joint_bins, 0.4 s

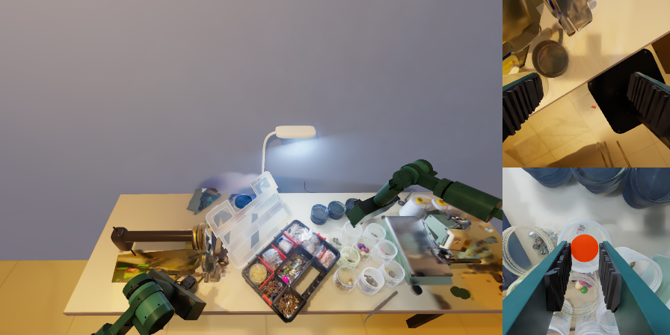R joints -51 50 41 -64 56 65 4, 554 -389 116, 15 8 -98, 43 -90 0, 25. L joints 87 106 -60 -95 15 91 -13, 287 189 117, 22 -13 -97, -50 -86 0, 80. Torso joints 91. Base. Camera 58 -1 899, 71 1 -71, 1 -100 -1

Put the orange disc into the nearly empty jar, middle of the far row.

127 130 129 133 127 125 125 69 128 128 128 128 128 128 128 255 128 128 128 128
